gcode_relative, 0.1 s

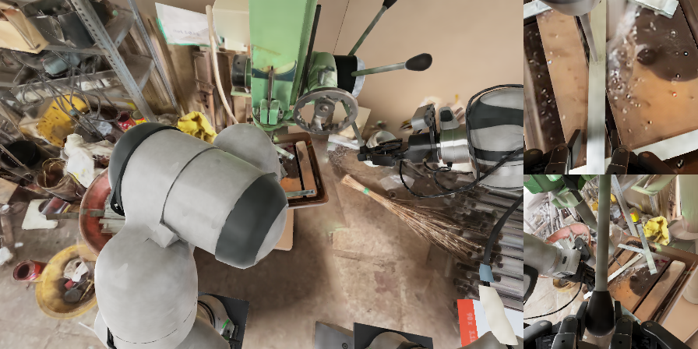R 498 -102 324, 11 78 -62, 79 -45 -43, 32. L 471 182 35, 30 -1 -95, -4 -100 0, 37. Camera 98 120 916, 44 8 -90, 17 -98 0

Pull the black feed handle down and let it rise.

T1 G91 G1 X8.6 Y0.7 Z-7.9 A0.1 B-3.4 C0.0 S0.3
T2 G91 G1 X-0.1 Y0.1 Z-0.6 A0.0 B0.0 C0.0 S36.3
